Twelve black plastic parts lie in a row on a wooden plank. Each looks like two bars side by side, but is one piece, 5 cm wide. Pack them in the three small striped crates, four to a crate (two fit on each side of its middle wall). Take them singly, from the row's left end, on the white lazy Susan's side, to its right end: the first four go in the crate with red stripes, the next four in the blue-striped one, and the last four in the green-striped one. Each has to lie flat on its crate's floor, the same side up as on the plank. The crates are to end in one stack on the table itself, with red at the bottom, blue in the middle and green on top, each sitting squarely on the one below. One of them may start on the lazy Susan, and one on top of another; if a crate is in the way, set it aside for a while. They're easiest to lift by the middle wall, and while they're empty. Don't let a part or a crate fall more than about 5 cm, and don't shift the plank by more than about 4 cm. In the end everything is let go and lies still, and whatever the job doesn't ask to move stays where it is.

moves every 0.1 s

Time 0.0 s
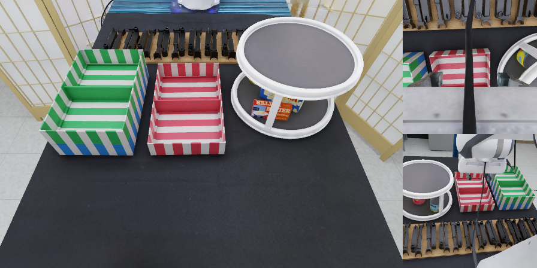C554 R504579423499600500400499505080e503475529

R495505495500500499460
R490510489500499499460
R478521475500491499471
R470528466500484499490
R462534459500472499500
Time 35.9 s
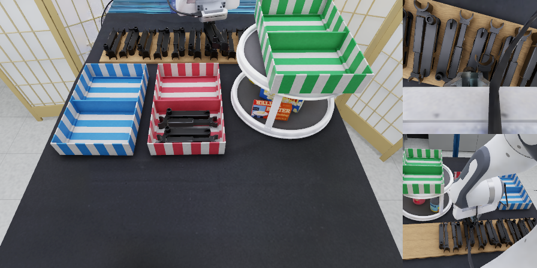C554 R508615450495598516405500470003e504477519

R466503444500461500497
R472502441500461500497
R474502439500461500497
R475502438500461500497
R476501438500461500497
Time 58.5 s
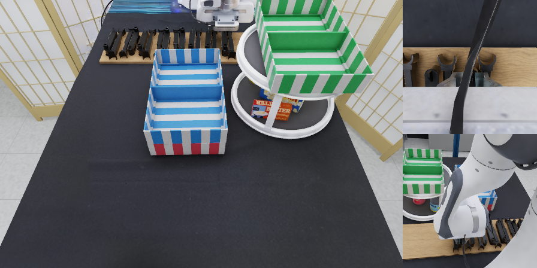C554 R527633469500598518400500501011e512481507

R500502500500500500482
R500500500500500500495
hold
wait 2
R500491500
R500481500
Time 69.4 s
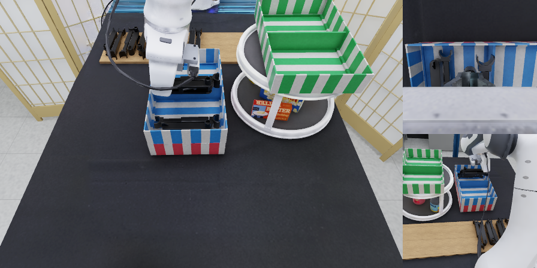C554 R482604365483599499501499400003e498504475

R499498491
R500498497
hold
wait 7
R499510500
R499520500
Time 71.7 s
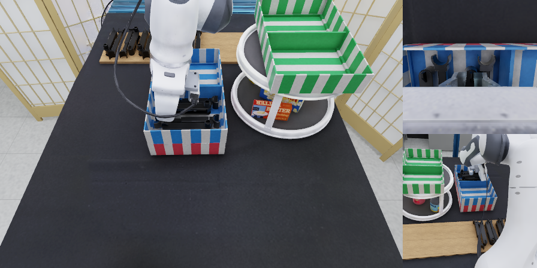C554 R482621364482598500501500400014e497512469

R500485500
R501467508
R502457517
R504463539
R505476555
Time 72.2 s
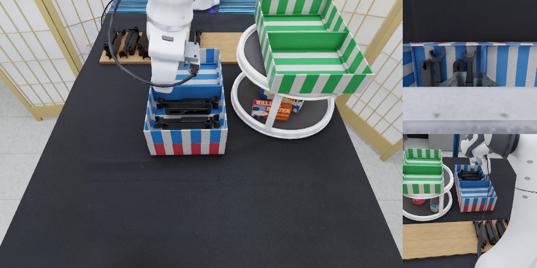C554 R483604373482598501501501400014e498500479

R505491566499501499500
R504493565499502500500
R504496566499513500500
R505497565499524500500
R506500565499533500500
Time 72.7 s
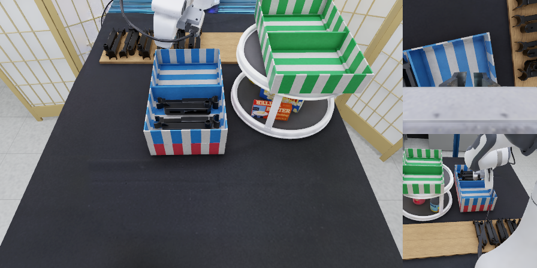C554 R485601407483598505474500403014e500483501

R507502564499538500500
R507508564500540500500
R508512563500540500500
R510519561500540500500
R512523559499539500500
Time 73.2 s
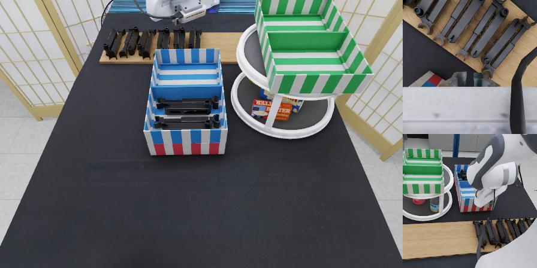C554 R489608440491598516414500448014e501477518

R513528557499539500500
R513530555498539500500
R513531549499530500500
R513530545499521500500
R510521529499511500500
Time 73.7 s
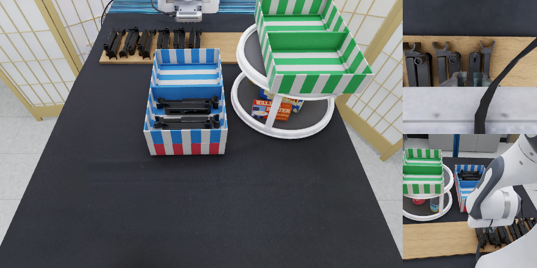C554 R496623466500598518400500501014e501477521

R507515517499503500500
R503506505
R501503501
hold
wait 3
R501504502
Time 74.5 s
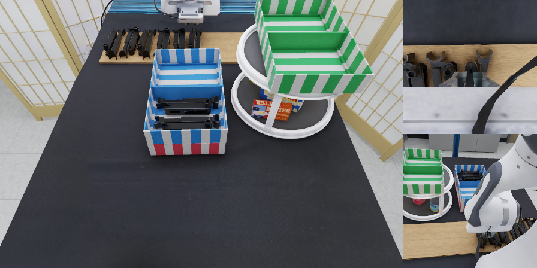C554 R497626469500598517400500503014e501477518

R500509505
R500515504
R500518501
R500515499
R500511498
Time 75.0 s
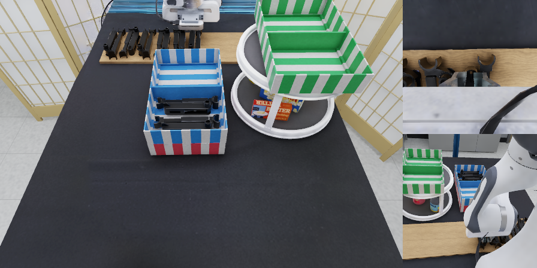C554 R497633470500598518400500503014e501480509

R500504499500499499485
R500501500500499499485
hold
hold
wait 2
R499491500
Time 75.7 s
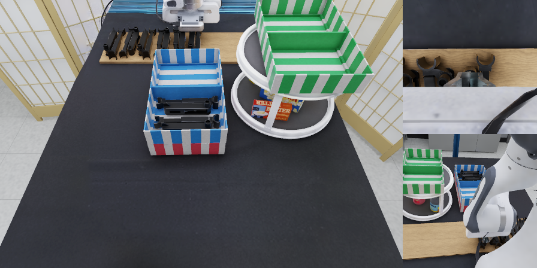C554 R497633470501598517400500502004e501480510

R499482500
R499459497
R498444495
R493441478500493501497
R489449463500485501497
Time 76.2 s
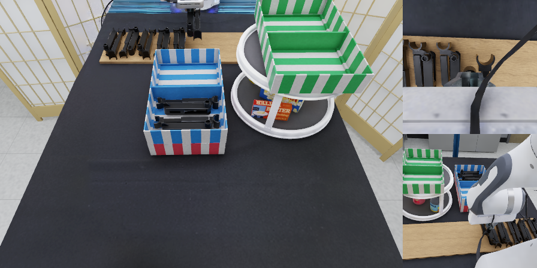C554 R496610463499599516400500494004e502475535

R486466444502472501497
R485476437502461500497
R489491433501458500497
R491498432501458500497
R491503432501457501497
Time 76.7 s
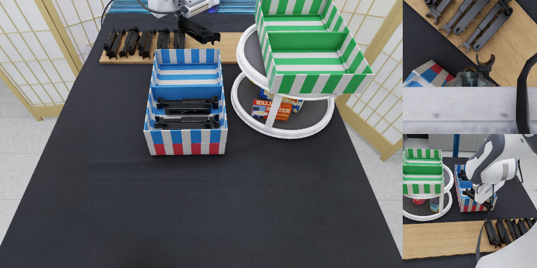C554 R490602430488599512431500428004e501478517

R490503429500457501497
R488504431500458500497
R487503431500458500497
R487502434500468500497
R489501437500478500497
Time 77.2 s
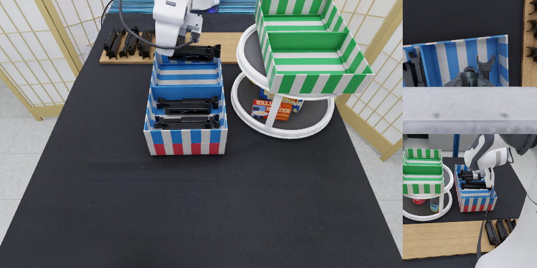C554 R484603395483599500495499400004e500487494

R493501455501489500497
R496501472
R499500490
R500499497
hold
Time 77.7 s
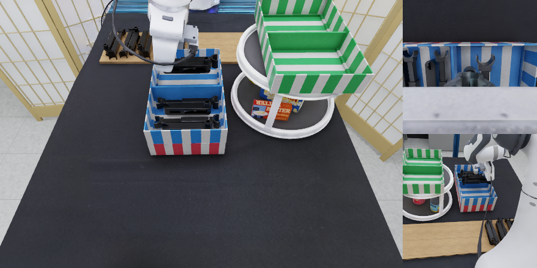C554 R482604385483599500501500400004e498493486

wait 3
R500509500
R500519500
R500536499
R499544498
R498534498
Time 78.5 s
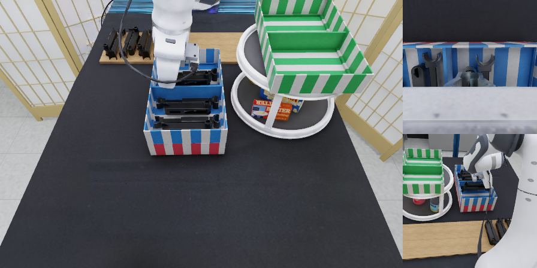C554 R482618385484599501501501400004e498498481

R498519498
R499504498499500501514
R500502499500500501512
R500502499500500501508
hold
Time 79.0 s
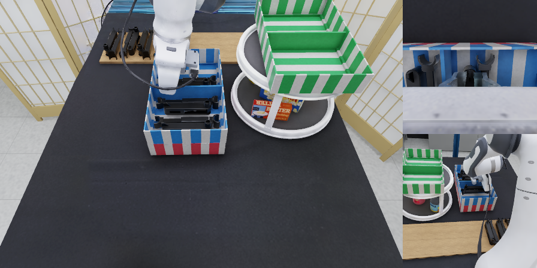C554 R482621385483599500501500400014e498500478

hold
hold
hold
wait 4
R500492500
R500483500
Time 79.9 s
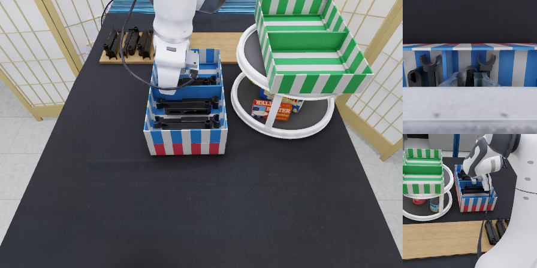C554 R482620385482598500501500400014e498499480

R500466509
R501457517
R503465541500508499517
R504480557500516499517
R504494569500528500509
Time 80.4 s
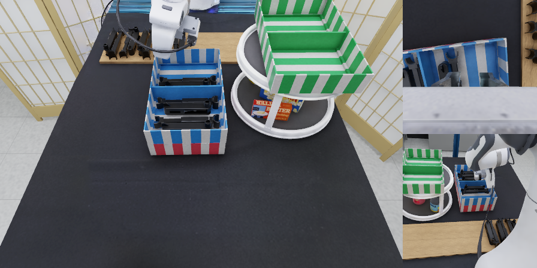C554 R482605402483598504482501402031e499486496

R505495567499537500500
R506501567499540500500
R506506567499541499500
R506518564500541499500
R507525560499541499500
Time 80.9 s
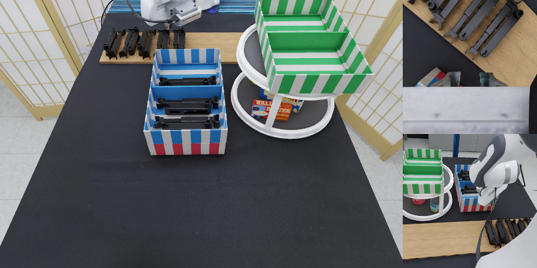C554 R485609436490598515418500443031e500478514

R506531559499541500500
R505530560499541500500
R504527556499531500500
R504525551499522500500
R503518536499512500500
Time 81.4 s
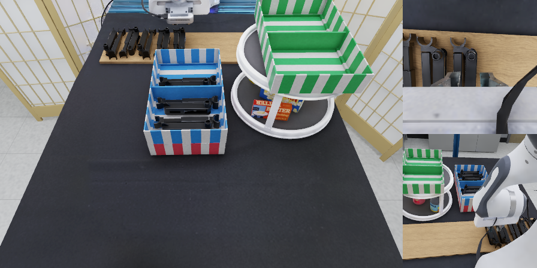C554 R488623465499598518400500498031e499477519

R501511522499503499500
R500504507
R500502503
hold
hold
